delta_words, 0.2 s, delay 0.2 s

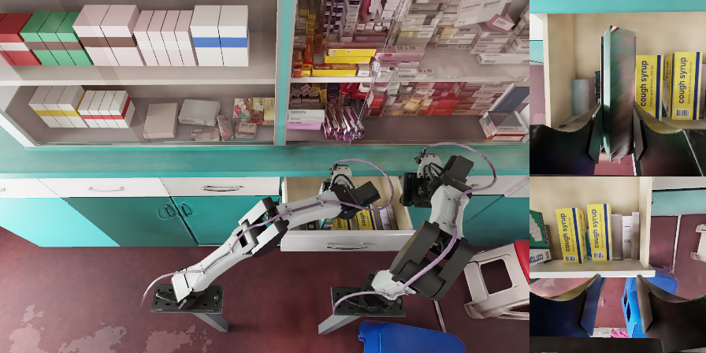R 454 863 446, -1 83 56, 100 4 -3, 47. L 220 944 481, -3 71 70, 100 3 1, 34. Camera 1185, -1 85 53, 100 1 0

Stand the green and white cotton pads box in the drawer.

R right 4 up 10 away 3 tipaway 5 ccw 2 tipright 2 close 1 L right 4 down 10 near 3 tipaway 0 close 8
